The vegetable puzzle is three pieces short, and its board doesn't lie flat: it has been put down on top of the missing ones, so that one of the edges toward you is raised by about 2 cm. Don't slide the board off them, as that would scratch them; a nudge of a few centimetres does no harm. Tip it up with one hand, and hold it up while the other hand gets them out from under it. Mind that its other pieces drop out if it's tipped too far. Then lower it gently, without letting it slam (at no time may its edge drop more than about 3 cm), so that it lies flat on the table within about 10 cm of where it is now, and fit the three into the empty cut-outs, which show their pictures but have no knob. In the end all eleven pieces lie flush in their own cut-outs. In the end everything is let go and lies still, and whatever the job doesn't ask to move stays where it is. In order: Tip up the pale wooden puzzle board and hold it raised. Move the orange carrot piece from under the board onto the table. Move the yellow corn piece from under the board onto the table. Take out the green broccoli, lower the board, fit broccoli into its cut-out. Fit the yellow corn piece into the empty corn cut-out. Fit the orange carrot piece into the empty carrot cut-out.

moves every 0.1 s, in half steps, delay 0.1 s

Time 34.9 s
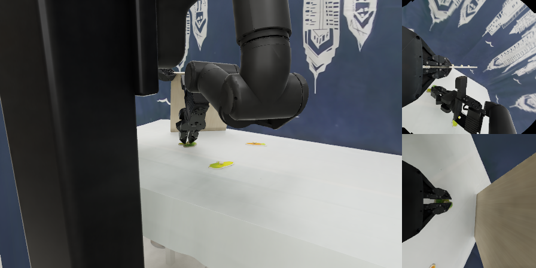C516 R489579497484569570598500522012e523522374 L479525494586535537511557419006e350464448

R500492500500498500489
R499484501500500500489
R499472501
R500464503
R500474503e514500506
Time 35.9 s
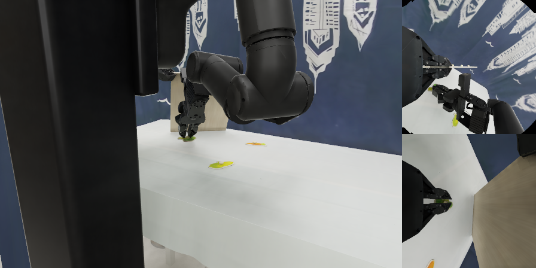C516 R489574497485570570598500522012e526522376 L479525494586535537511557419006e350464448

hold
hold
hold
R507498479500494500490 L503512483508500500495
R513498456500490500490 L504524467517502503495
R519498436500486500490 L506538455518502504495
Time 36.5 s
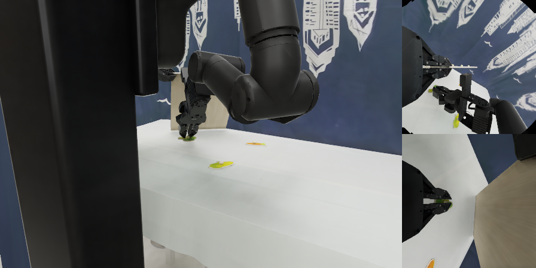C516 R490574494482569570597499525012e531520372 L479527491586533539511563423006e350466448

R519498428499486501490 L504538456518500502495
R524500425500486500490 L506540455517500503495
R523498427500484500490 L506542460518500504495
R523500424497484500490 L507544462520500503495
R523498427499486499490 L506544463521500502495
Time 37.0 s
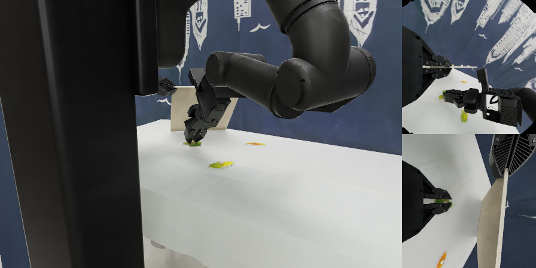C516 R495573476472569567592500539012e545511359 L480536481586528544508576436006e353474445

R522498425500486500490 L504548465520498503495
R522500422499484501490 L504550467520498503495e524542451
R523502424497484500490 L506550469521500504495
R523500424499484499490 L506550472523500503495
R520498424499484499490 L504550473521500502495
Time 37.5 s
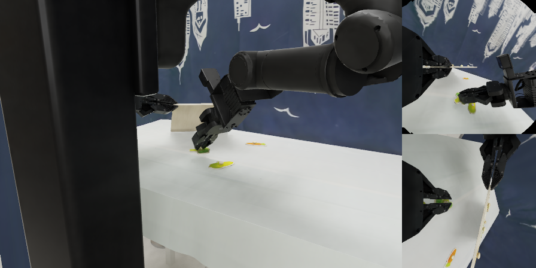C516 R500572460464569563587500550012e558498349 L481547473585521548506587451006e358482436

R519500428497486500490 L503546477517500503495
R514500444497490500490 L504542482510502513514
R513502456499492499490 L504542484506504523506
R507502476 L503544486503504528511
R504504490 L501540487501504527506
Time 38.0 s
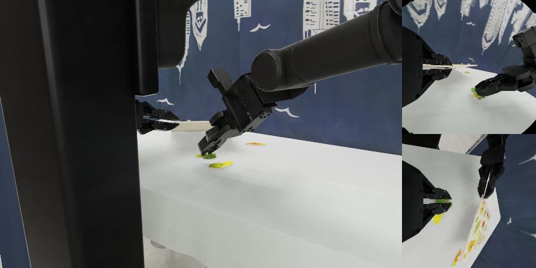C516 R504572446458570559581500558012e568483345 L482560467583528548492592461013e363489430

L504536490501504527512
L506538492501506527509
L509534494503504525514
L509534497503504525510
L510532499501504527514
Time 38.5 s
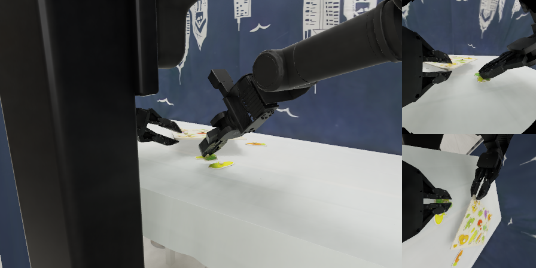C516 R504572446458570558581500558012e568483345 L483568465577545545470588463028e365491427

L508530500501504527510
L508524500503504525506
L506524500503506525500
L499514499501502513500
L493502496
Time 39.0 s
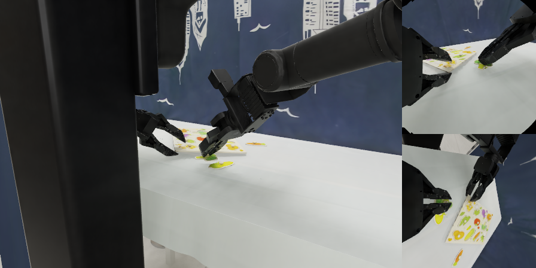C516 R504572446458570559581500558012e568483345 L485576465567561543448579467039e369494425

L483502489
L476504484
L475504483
L476504484
L479504490
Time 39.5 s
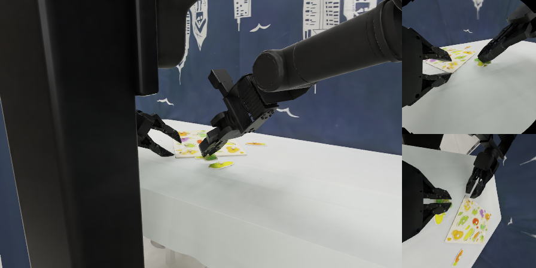C516 R504572446458570559581500558012e568483345 L481575462567561543449579467039e367492425

L486504494
L490498499
L493490499
L492488497
L492488497
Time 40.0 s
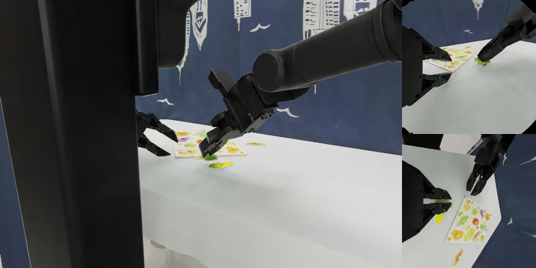C516 R504572446458570559581500558012e568483345 L479574461567561543449579467039e366490425

L493494499
L494498500
L494502500
L496502501
L496502501
L496502501
hold
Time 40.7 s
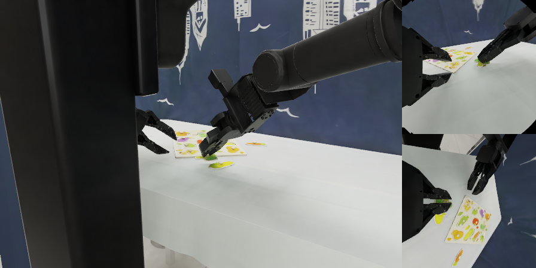C516 R504572446458570559581500558012e568484345 L478573460566561543449579466039e365488425

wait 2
R499500516 L494494508503496497500
R498500533 L486484517506492494500
R498496572 L472470534511482486500
R495496600 L462456546518474479500
R494490624 L460462542516476482500
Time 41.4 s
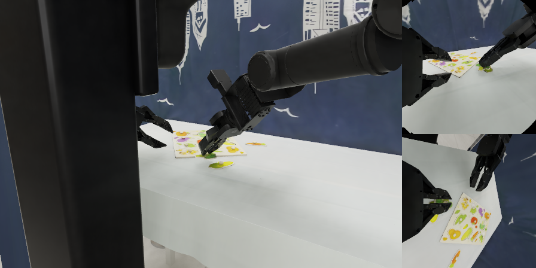C516 R503573457458570558582501558012e564493351 L474566468566549556461587469039e364486423

R495492629 L464470532513480485500
R495492631 L476478524509486489500
R495492631503502500490 L484490513504490493500
R494492630 L491496506
R494492627 L496502501
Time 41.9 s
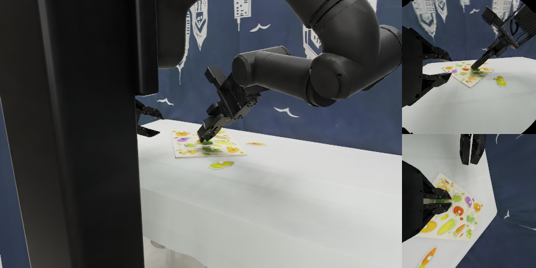C516 R502573488459570559582501557012e555511372 L468560473564539567473592472039e364483420

R495494620
R494496616
R495504603
R495506595
R497508574
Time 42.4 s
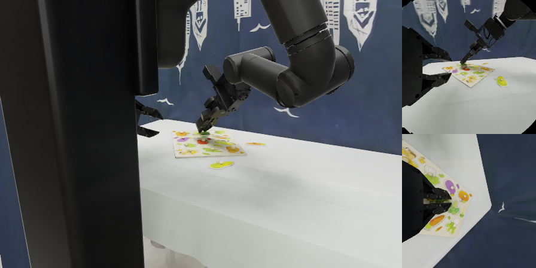C516 R501574514459570559582500557012e550517395 L468561473563539567473592472039e364483420

R495506561
R497506540
R497502525
R497500511
R497500503
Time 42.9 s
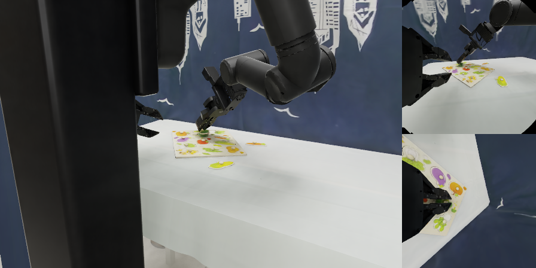C516 R500575523459570559582500557012e547517405 L468561473563539567473592471039e364483420

hold
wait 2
R496508501
R496516501
R497514500
R499510499
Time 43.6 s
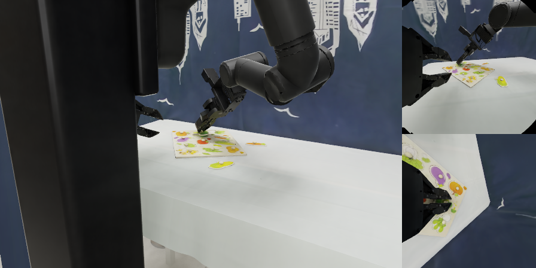C516 R500577524459569559582500557012e547517406 L468561473563539567473592472039e364483420

R499506499500500500514
R499504499
R496502499
R497502497499500501494e511494503
R496502496499500501490e513494501
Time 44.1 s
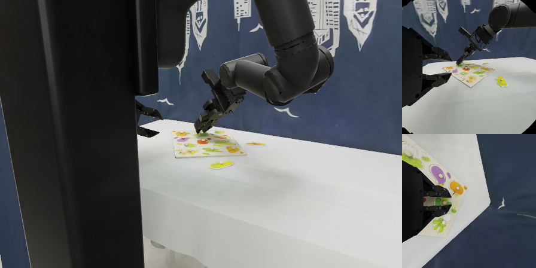C516 R499577524458569559582501557023e547517406 L468561473563539567473592472039e364483420

R500502497501500499492
R496500501
R497500506
R504502504
R508498503
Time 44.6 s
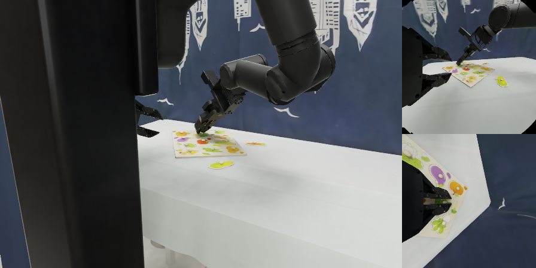C516 R499578524459569559582500557015e548516406 L468561473563539567473592472039e364483420

R506500494
R503500489
R493498493e511496500
R489500497e508496506
R494498503500500500509
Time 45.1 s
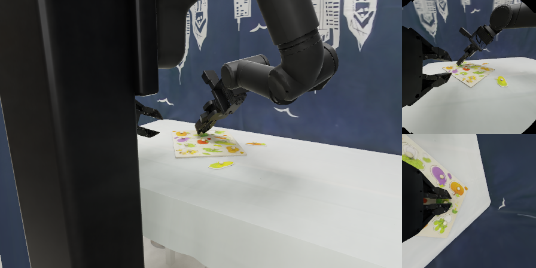C516 R500578523459569559582500557015e549516406 L468561473563539567473592472039e364483420

R501498504500500500509
R503488503499500501508
R499478501
R507460490
R518448479
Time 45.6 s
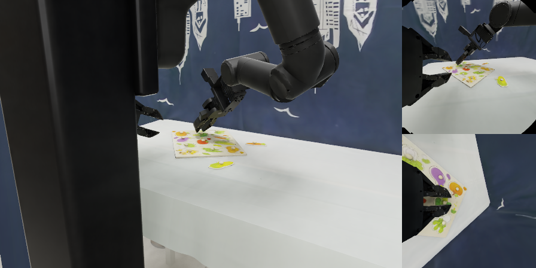C516 R499574523458569559582501557024e551515406 L468561473563539567473592472039e364483420

R516466485
R504488493
R499502496
hold
hold
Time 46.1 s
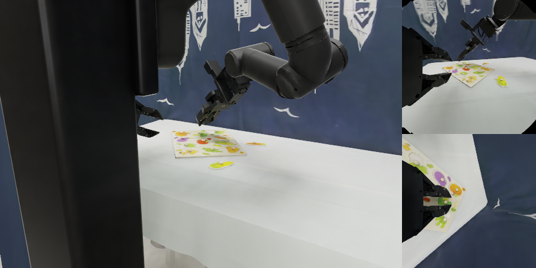C516 R502569521459569559582500557024e553514404 L468561473563539567473592472039e364483420

hold
hold
hold
hold
R503500483499498499500
R506500466497496497500
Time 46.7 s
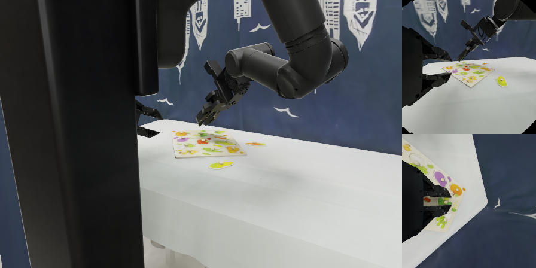C516 R502570520459569559582500557024e555513402 L468561473563539567473592472039e364483420

R515502427496490496500
R518502395494484494500
R525506377492484491500
R523504373492484491500
R523506370492482491500
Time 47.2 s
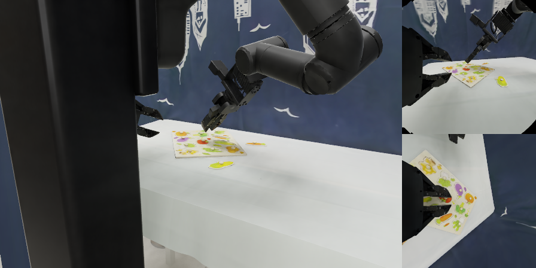C516 R507570499457574552576499565024e564509390 L468561473563539567473592472039e364483420

R525508371492482494500
R525512371492482494500
R526514370492482491500
R525516371492482491500
R522518374490484493500
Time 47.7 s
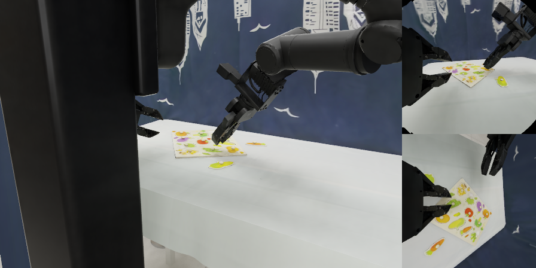C516 R515572465455580539564498577024e576492369 L468561473563539567473592472039e364483420

R519518391492486494500
R515516410493488496500
R510510439494492497500
R506506460
R499500484
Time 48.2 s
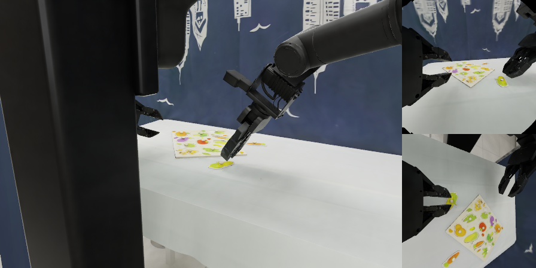C516 R519575447455584532558500582024e581479360 L468561473563539567473592472039e364483420

R497502491
R496500499
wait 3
R486506508
R474514517
R472516520
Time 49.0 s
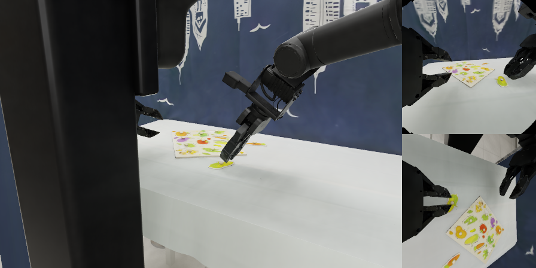C516 R517576446455584531557500582024e581479360 L468561473563539567473592472039e364483420

R479516518
R487514513
R493512507
R500508503499498499477
R501504501499498499477
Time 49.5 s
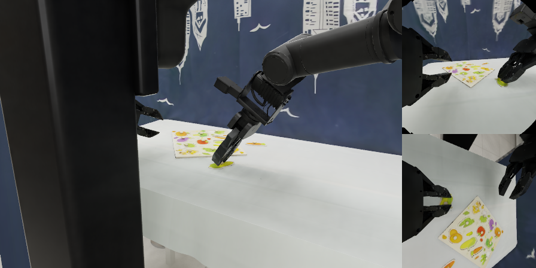C516 R513580449455584531557501582017e578486362 L468561473563539567473592472039e364483420

R503500503501500499484
R503500503500500500489
R501492501500500500489
R501484501500500500489
R503472503
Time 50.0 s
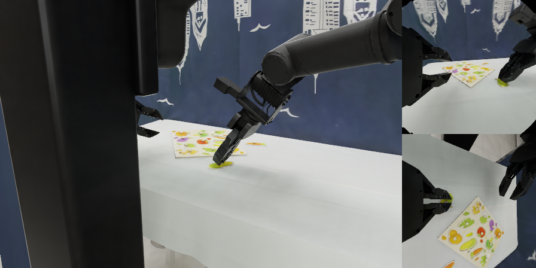C516 R512579449454584530557501582012e578486362 L468561473563539567473592472039e364483420

R504468504
R506478506
R504490507
R504496504
R501496504
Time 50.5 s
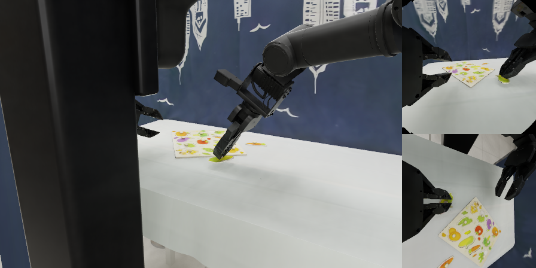C516 R513575449455584530557501582012e579484362 L468561473563539567473592472039e364483420

R501498504
R503498503
R503498503
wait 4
R503498514500510500490
R503496528500518500490
R503492557500534500490
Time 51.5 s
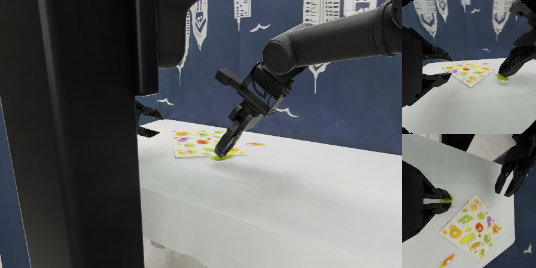C516 R514574452458584534562500578012e576488364 L468561473563539567473592472039e364483420

R505488579500548500490
R504486598501554501490
R504490600503558503490
R505496602501560504490
R504500598499560504490
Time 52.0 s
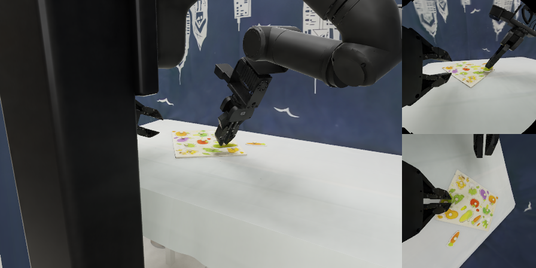C516 R517572473477584549589498545012e562506371 L468561473563539567473592472039e364483420

R504504598501558504490
R499508593500558506490
R500516574499548504490
R494516562500538506490e423516556
R497516537499526504490e467506535
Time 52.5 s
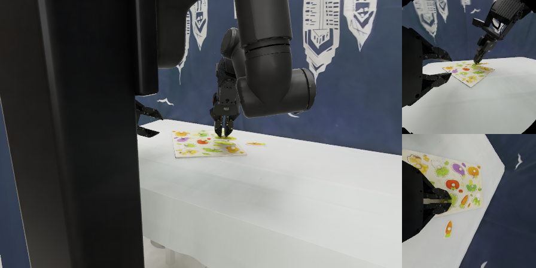C516 R520574497503583555600499496012e529523386 L468561473563539567473592472039e364483420

R501510524499516501490
R501506513500506500490
R499504504
R499502499
R496502499
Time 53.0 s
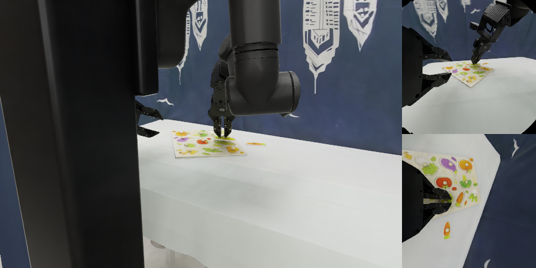C516 R521575500506583555599500489012e525524390 L468561473563539567473592472039e364483420

R496502499
R496502499
R496502499
R496502499
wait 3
R500510500
R501520499
R504518499
R503512497e533496499
R500504500500500500514e537496500
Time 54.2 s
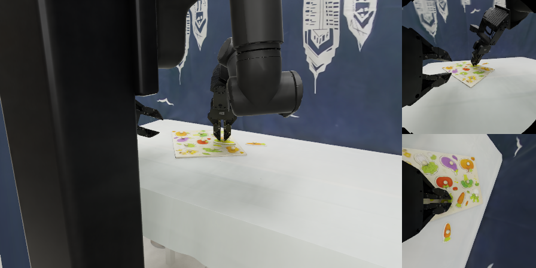C516 R519578500505584554599501489012e527524390 L468561473563539567473592472039e364483420

R510502501
R508500503
R504498501501500499494
R500498503501502499490e530494504
R497498503500502500492e532494507
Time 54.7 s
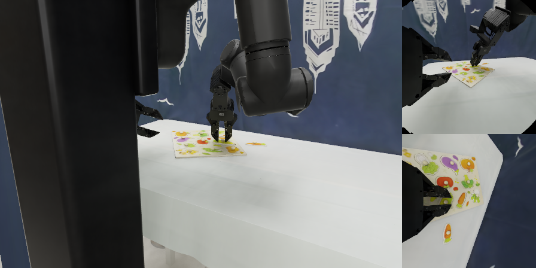C516 R519578500506584555599501488017e531523390 L468561473563539567473592472039e364483420

R506500506
R511498511
R513500504
R511498494e531492495
R506498492e530492493
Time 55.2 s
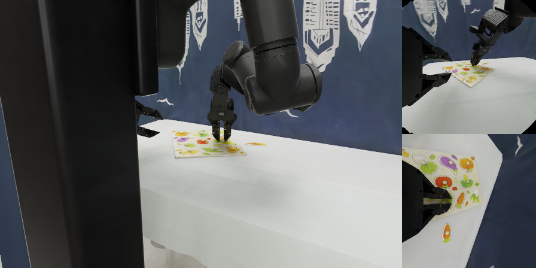C516 R520579500505584554599501488015e536522391 L468561473563539567473592472039e364483420

R501498493
R493498501
R491500506
R497500506501500499510
R504496504501500499510e521494504
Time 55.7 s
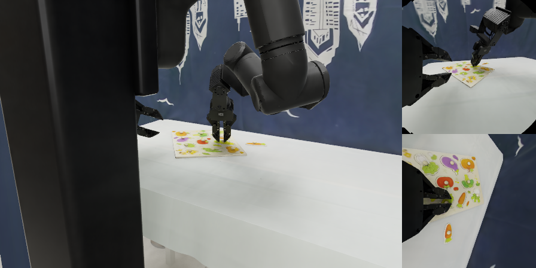C516 R520579499506584554599500488016e538522391 L468561473563539567473592472039e364483420

R506486503500500500508e523494506
R511478503
R504460490
R500448477
R500466483
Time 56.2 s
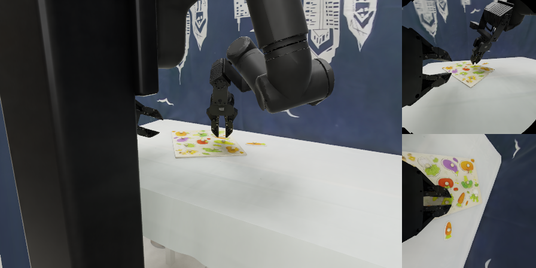C516 R520572497506584554599499489024e540521391 L468561473563539567473592472039e364483420

R500488494e511496494
Re514496500
R504500501
hold
R504500501
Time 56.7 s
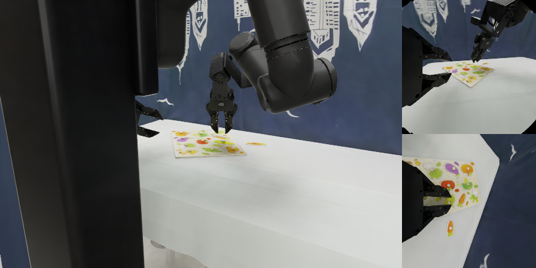C516 R520570496506584554599500489024e542521390 L468561473563539567473592472039e364483420

hold
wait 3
R507500499500492500500
R516500499500484500500
R540498497500470497500
R554498497501458499500
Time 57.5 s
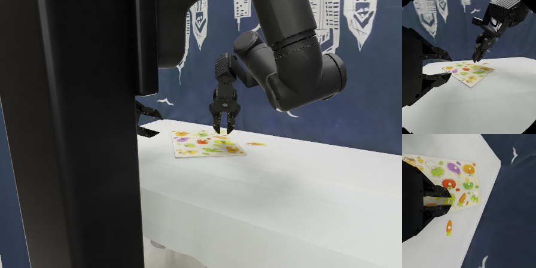C516 R521571496500584554600502497024e548518390 L468561473563539567473592472039e364483420

R574498498501452496500e637416499
R574498498500450494500
R575504496501450493500
R574508495501450496500
R571516489499450496500
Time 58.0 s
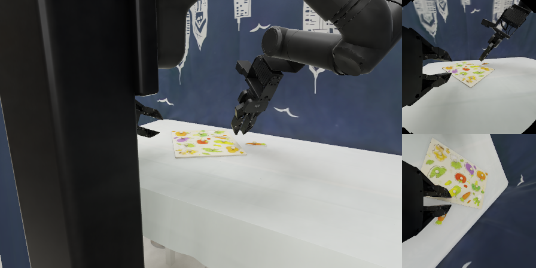C516 R536572495473583549589502545024e576498390 L468561473563539567473592472039e364483420

R569516493499452496500
R558516493499460496500
R551516495500468497500
R531512497500478497500
R523508497500488497500
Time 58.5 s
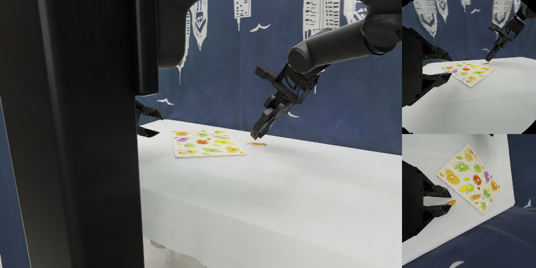C516 R549575493461584538569500572024e584487391 L468561473563539567473592472039e364483420

R507502499
R504502499
hold
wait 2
R489508511
R480514523
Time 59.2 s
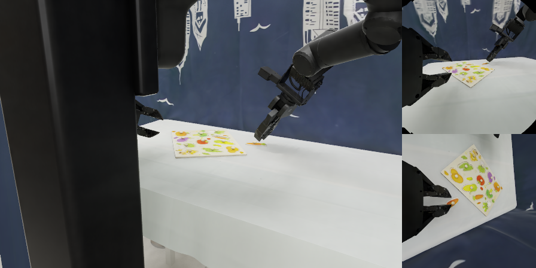C516 R550576494460584537567500574024e584487392 L468561473563539567473592472039e364483420

R474516525
R479516521
R486516514
R491514508
R497508503500500500477
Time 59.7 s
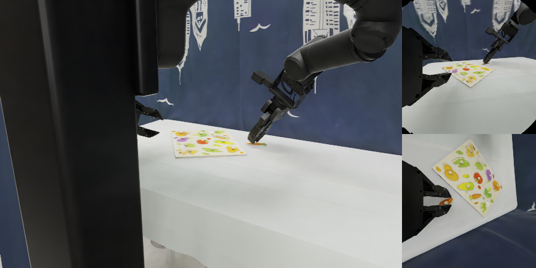C516 R545579498460584537567500574024e582490396 L468561473563539567473592472039e364483420

R496504501499500501477
R497502500499500501484
R497500500500500500490
R497494500500500500490
R497486500500500500490
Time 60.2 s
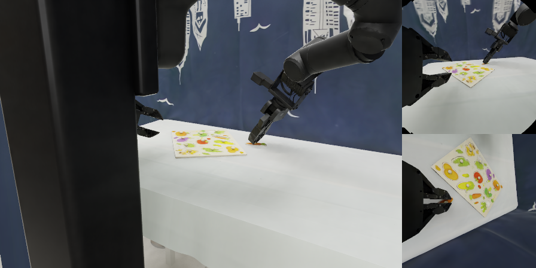C516 R545580498459584536567500574012e582490397 L468561473563539567473592472039e364483420

R501474501
R503464503
R503474506
R501488504
hold
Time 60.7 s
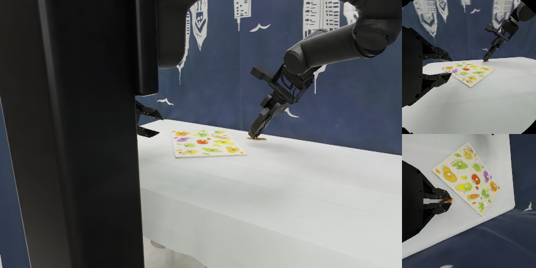C516 R545575498460584536567500574012e582489397 L468561473563539567473592472039e364483420

hold
R487492510500506500490
R473488518500512500490
R435484539501522501490
R408486552501534501490
R389490559501534504490
